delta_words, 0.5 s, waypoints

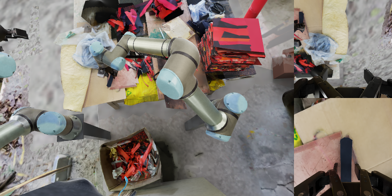R -268 1053 472, 2 100 -6, -97 3 23, 45. L -602 629 473, -7 89 45, -99 -2 -13, 87. Camera 1043, -1 96 28, 100 1 0

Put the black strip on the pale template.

R left 2 down 12 away 1 tipaway 0 close 1
